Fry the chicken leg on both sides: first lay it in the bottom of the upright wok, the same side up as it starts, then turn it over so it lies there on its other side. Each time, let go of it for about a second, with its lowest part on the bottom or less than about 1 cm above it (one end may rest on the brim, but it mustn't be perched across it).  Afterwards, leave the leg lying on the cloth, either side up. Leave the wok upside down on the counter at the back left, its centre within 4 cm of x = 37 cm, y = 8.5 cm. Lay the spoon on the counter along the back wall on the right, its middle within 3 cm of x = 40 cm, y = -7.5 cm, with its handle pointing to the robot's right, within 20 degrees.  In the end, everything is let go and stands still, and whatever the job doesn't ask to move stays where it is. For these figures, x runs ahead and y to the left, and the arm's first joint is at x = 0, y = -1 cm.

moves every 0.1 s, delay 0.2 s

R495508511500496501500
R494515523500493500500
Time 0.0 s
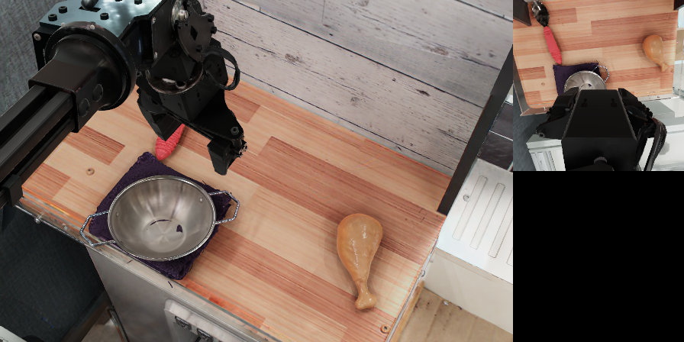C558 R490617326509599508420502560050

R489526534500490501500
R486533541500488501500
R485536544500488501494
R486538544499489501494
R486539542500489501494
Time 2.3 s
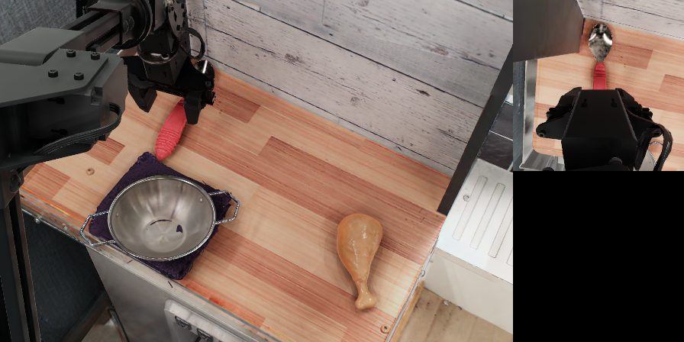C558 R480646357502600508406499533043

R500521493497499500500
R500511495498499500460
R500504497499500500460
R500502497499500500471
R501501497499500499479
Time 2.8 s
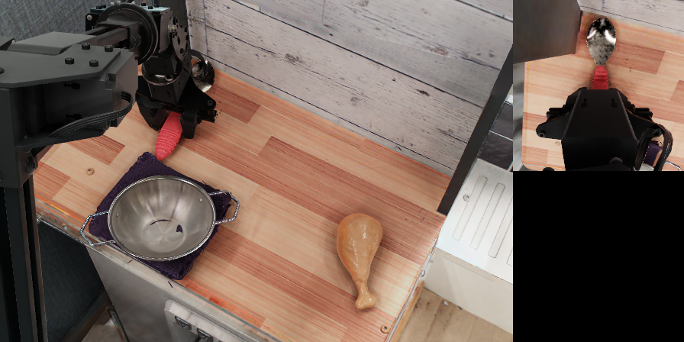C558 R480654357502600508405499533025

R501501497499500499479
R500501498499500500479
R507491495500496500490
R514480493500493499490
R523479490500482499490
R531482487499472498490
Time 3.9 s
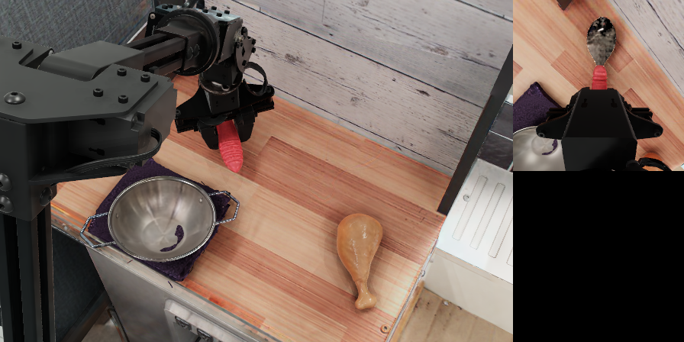C558 R497649349502600507405504468022

R556501481502468500490
R554502484504473499490
R550506484503477499490
R541509487502487500490
R532512491501496501490
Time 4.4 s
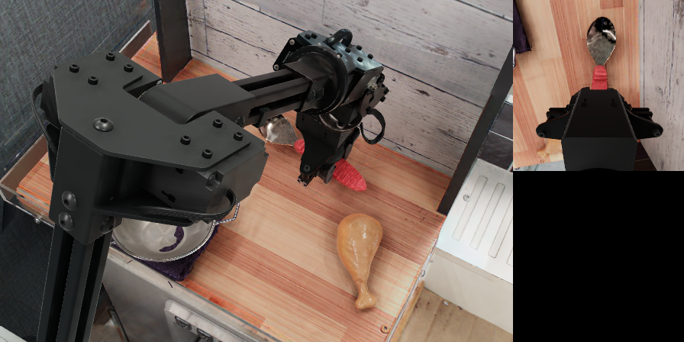C558 R525649338499599512446510417022

R518511495
R509508499
R503503501
R503499502
R503498501
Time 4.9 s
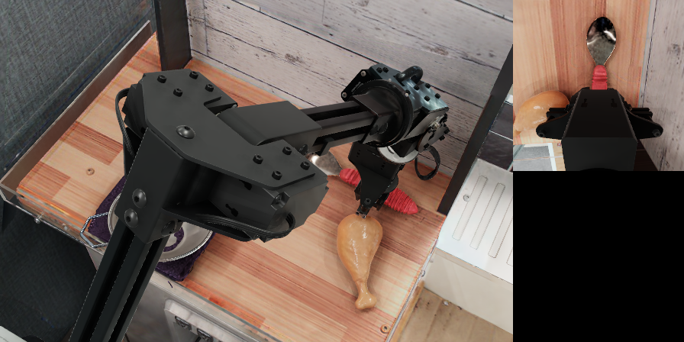C558 R533654335498599512449509415022

R502498501
R502498501
R502498501
R502498501
hold
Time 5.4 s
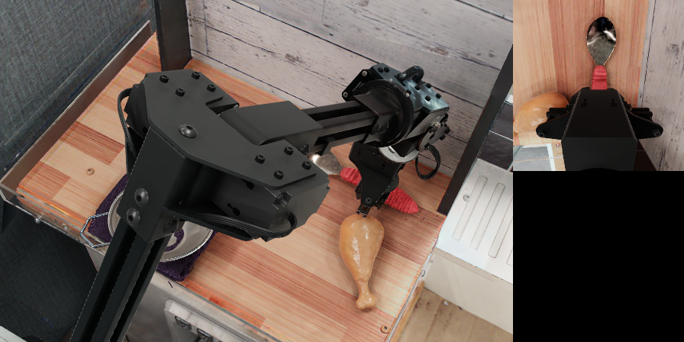C558 R533654336498599513449510415022

hold
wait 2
R501500498500500499514
R501501496500501499513
R498483494498511500511
R496463492496520500500
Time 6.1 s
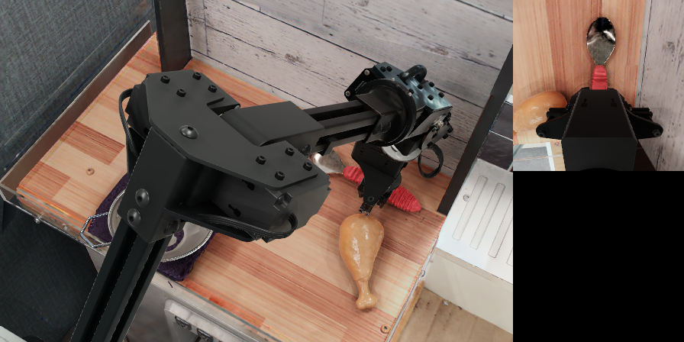C558 R534653336498599513448510415027

R493458475495532500500
R492460459494540499500
R491483445493540500500
R492501440494537499500
R493511451497523499500
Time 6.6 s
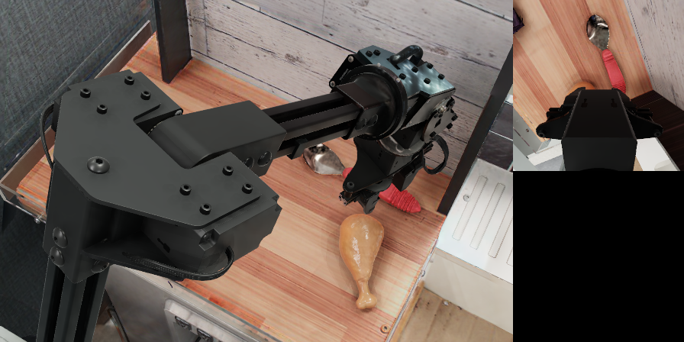C558 R530640325499600506413502451033

R494514464498510499500
R498508482499504498500
R498502493
hold
hold
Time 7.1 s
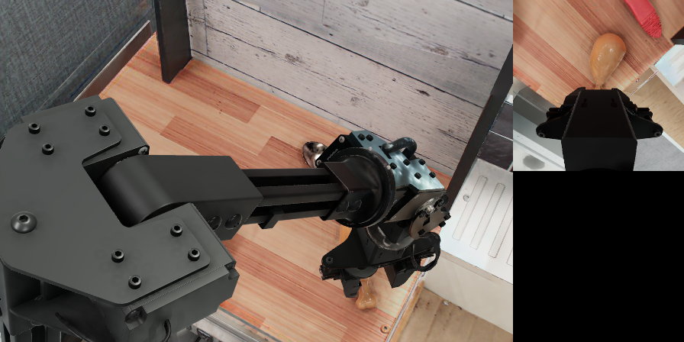C558 R527645307499600500402499479033

hold
hold
hold
hold
hold
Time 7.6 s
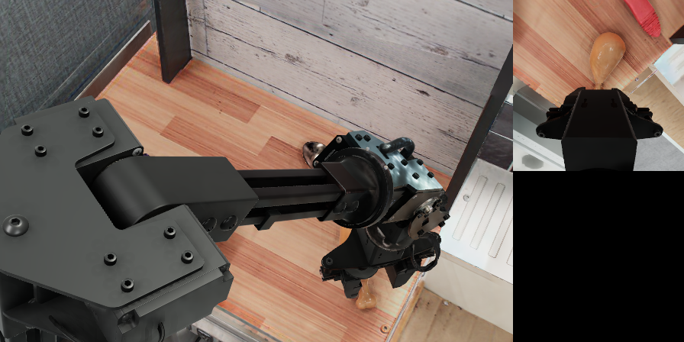C558 R527644307500600500402500478033

hold
R498512498499498502500
R496524497498497503500
R495528497498497503500
R495527497498498503500
R496519498
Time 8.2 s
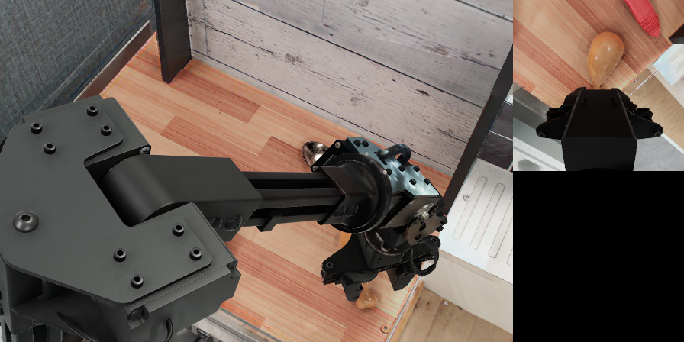C558 R528648307502600500402502478033

R497513499
R498507500500499501466
R499505500500499502466
R499503500500500501479
R499503500500500501481
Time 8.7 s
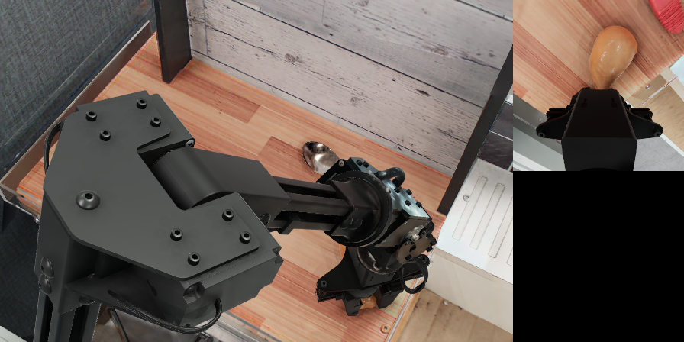C558 R527654306501600499403500476020

R499503500500500501481
R499503500500500501481
R493487503499498501490
R487472506499496500490
R473462506493488502490
R462456508487481503490
R452459509481476503490
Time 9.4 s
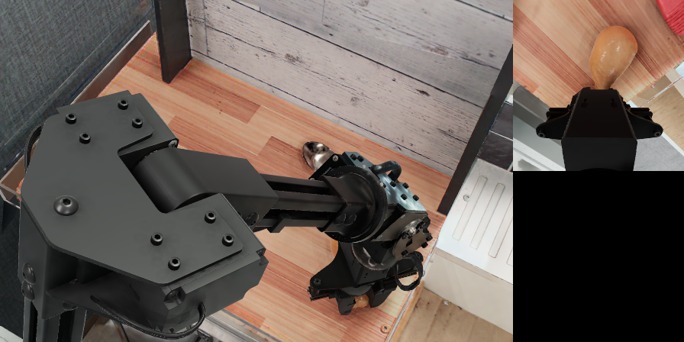C558 R523650306497600496404496473020

R448463510479474501490
R447472510476472496490
R447479509474471492490
R459490508479476491490
R472499507485482491490
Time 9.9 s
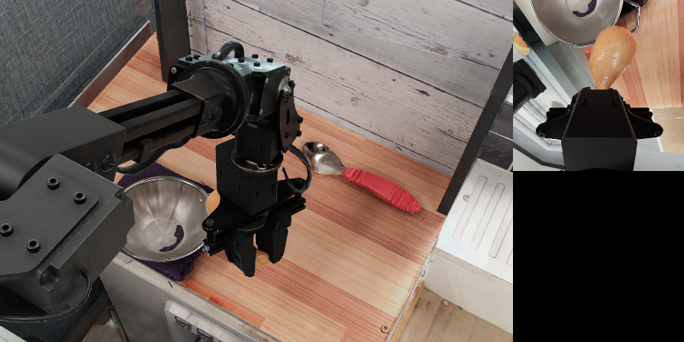C558 R499634308502590456423474442020

R487502503492491494490
R496500502497497498490
R500498501
R501498500
R501498500
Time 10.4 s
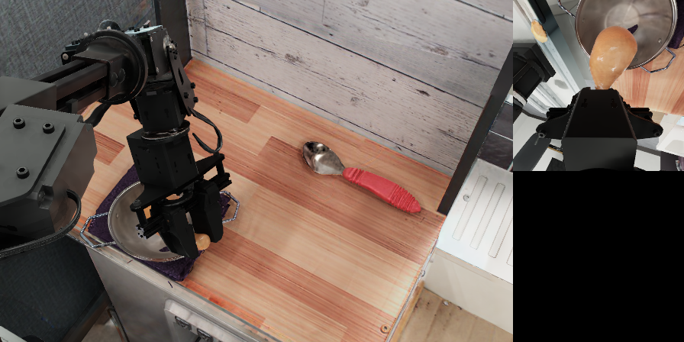C558 R489633310521580444434469431020

R501497501
R500498501
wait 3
R503507500499501501490
R505514502499502502490
R505518502499502502490
R504519502
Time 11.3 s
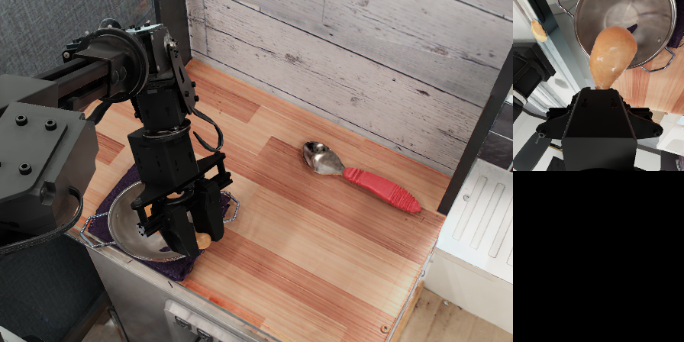C558 R489634311520579442434468432020

R502514500500501502490
R501510499
R500506499
R500504500
R500502500500500501525
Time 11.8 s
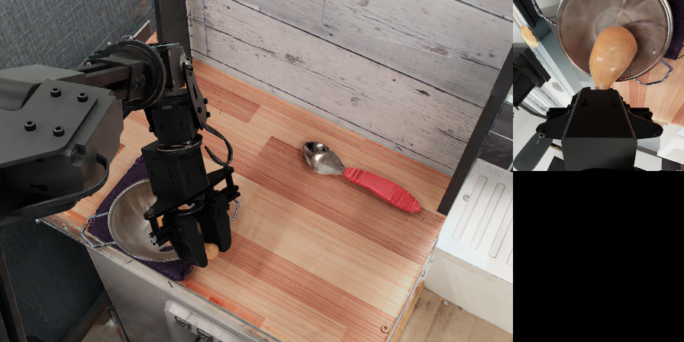C558 R491640311519579441434466433020

R500502500500500501525
R500502499501501501520
R500502499
hold
hold
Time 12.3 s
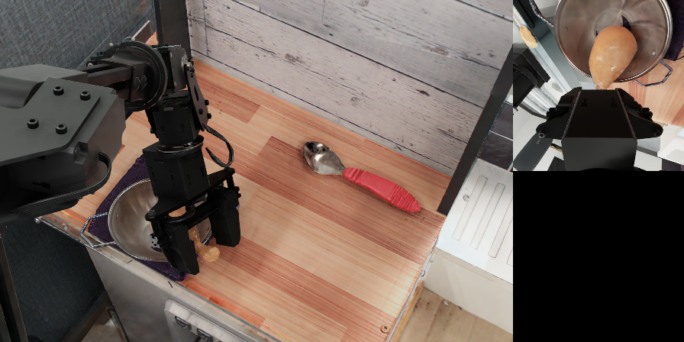C558 R491640311518579441434466433042

hold
R497498501508503507500
R495495501516505514500
R498493500522510519500
R501491500526513521500
R503493499527514522500
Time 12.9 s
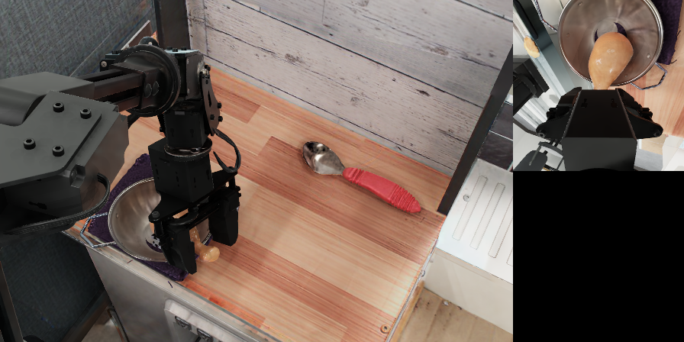C558 R490640312505588453434467432043

R503495497527514522500
R504497497526515522500
R504498496525515522500
R501501495524515523500
R498504495524515525500
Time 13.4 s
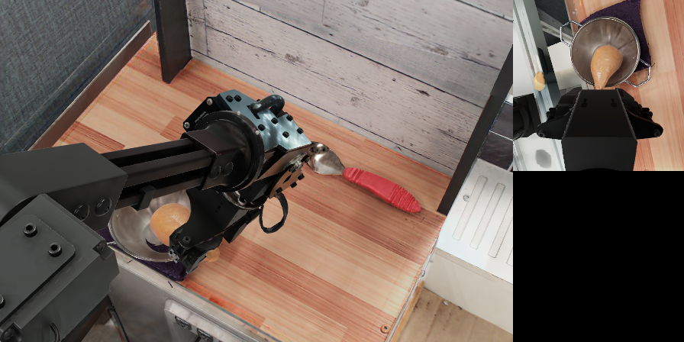C558 R490638313462592503432474432043

R496504496524514526500
R496504497523514526500
R497503499519512522500
R496502500515509517500
R496501500508504510500
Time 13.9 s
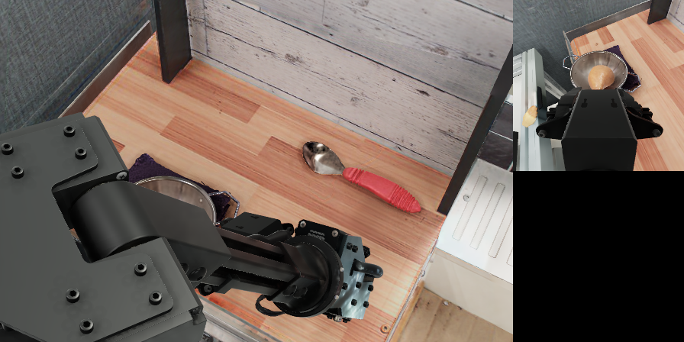C558 R490638313439560552425479437043

R497500499502501504500
R498499500
R498499500
R498498500
R498498500
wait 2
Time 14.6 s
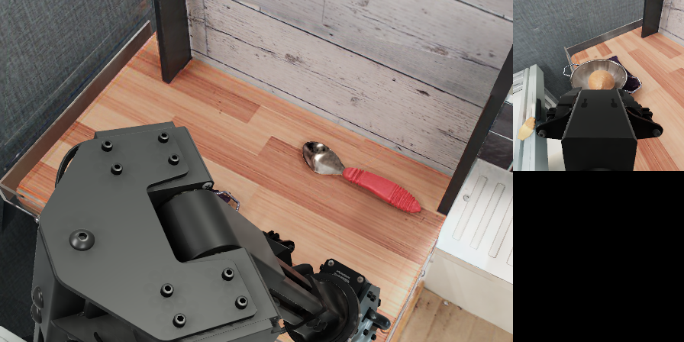C558 R490639313436548561424477439043

hold
R500500500500500501460
R500500500500500500460
R500500500500501500470
R500500500500501500481
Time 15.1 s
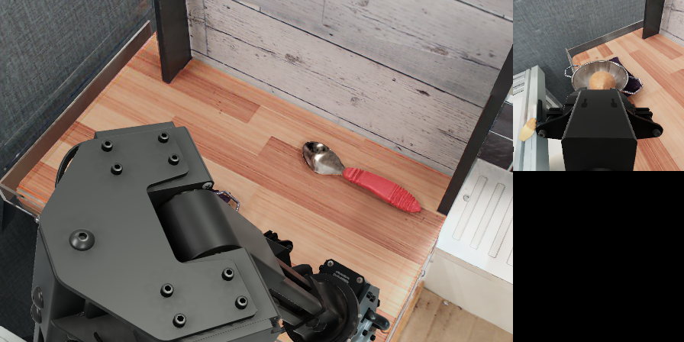C558 R490639313436547561425477438024

R500500500500500500481
R501500500500500500481
R502495501497502503490
R503489501493505506490
R504489502484511518490
R505491503477516528490
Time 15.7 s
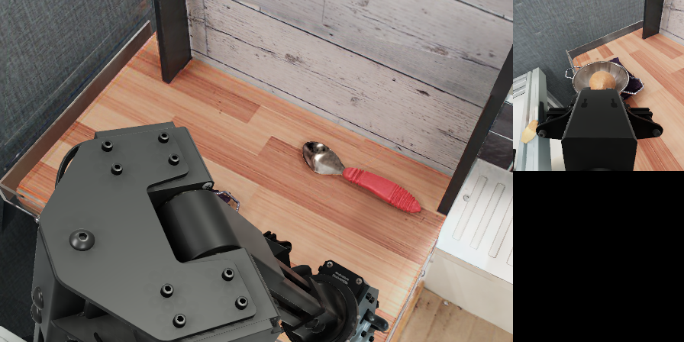C558 R489638313435546561424472441019

R504496503473519533490
R504498503472520534490
R501499501471521536490
R500499500470521536490
R499501500470521535490
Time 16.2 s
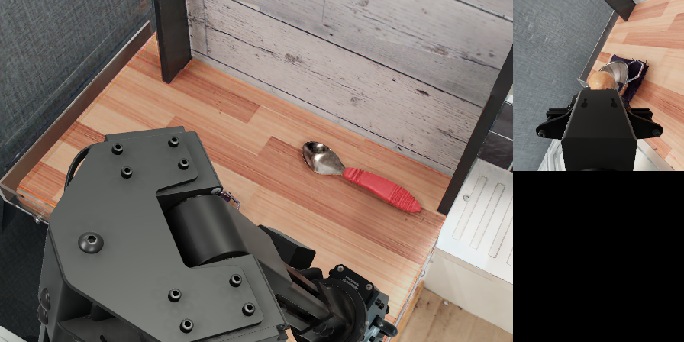C558 R490635314432536564445417489019

R500502500469521535490
R499502500469522534490
R500502500469522533490
R500502499469522532490
R500502499469522531490
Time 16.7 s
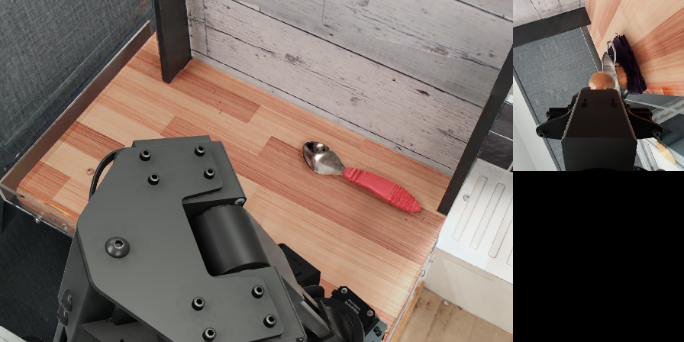C558 R491635314437529572513413547019

R499502499469522531490
R499502500469521531490
R497504500469521531490
R496505501468521530490
R496506500472518525490
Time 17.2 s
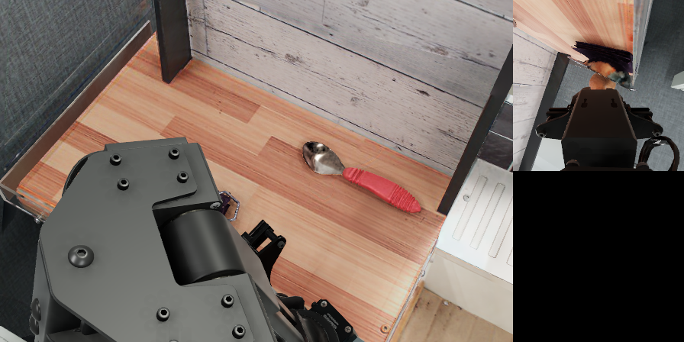C558 R490637313447535577575477562019

R497507500477515521490
R497508500486508513490
R496508500493502506490
R497506500496500503490
R498504500
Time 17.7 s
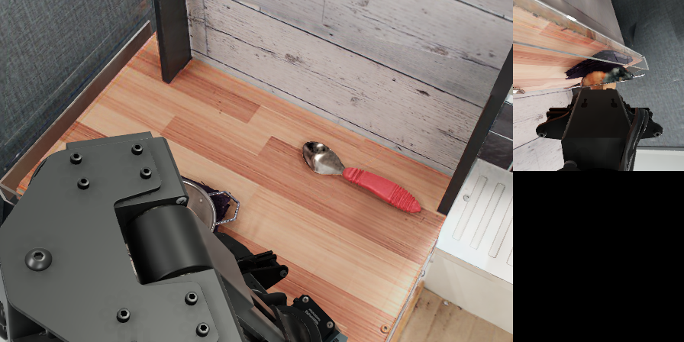C558 R490640313453544576588528538019

R499503500499500500525
R499502500499500500525
R499502501499500500520
R499502500
hold
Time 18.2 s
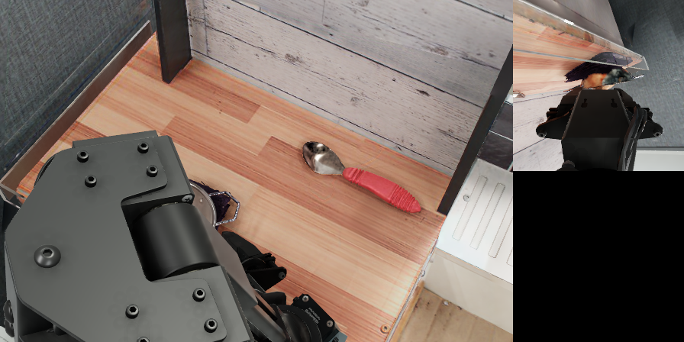C558 R490640313452544576588530537041

hold
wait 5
R506496502495496491500
R512491503490493482500
R510488504486489478500
R507489504483488476500
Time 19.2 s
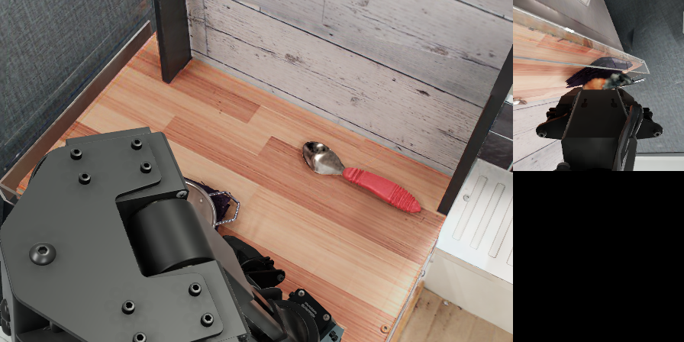C558 R489642313452551571588531536042

R502492506481487476500
R501493508482488477500
R499496509482488479500
R498499508482488480500
R497501507487489485500
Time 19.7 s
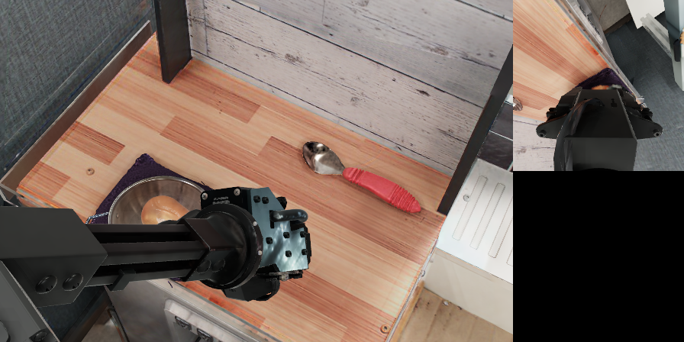C558 R491640313465587535588517544042

R497502506491492490500
R499502503495496495500
R500500503
R502499502501500499460
R502499502500500499460
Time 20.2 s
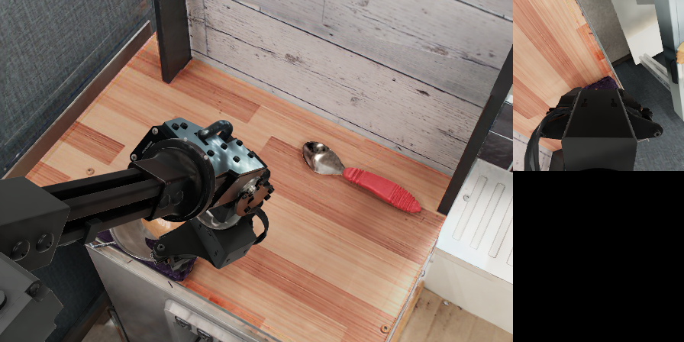C558 R489641314479597513584511552042

R502499501500500499471
R503499501501499499482
R502499501500500500482
R502499501500500500482
R505490497499496501490
